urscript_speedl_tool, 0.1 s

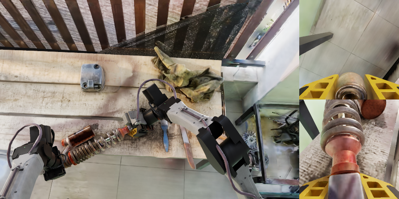R -97 892 241, -79 51 -34, -39 1 92, 25. L -363 887 97, -14 99 -6, -42 0 91, 31. Camera 904, -2 92 38, 100 2 0

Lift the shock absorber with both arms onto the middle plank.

speedl(in_tool([0.110, 0.001, -0.070, -0.08, 0.08, -0.14]), a=5) # right
rq_move(255) # right
speedl(in_tool([0.010, 0.001, -0.093, -0.14, -0.01, -0.03]), a=5) # left
rq_move(255) # left
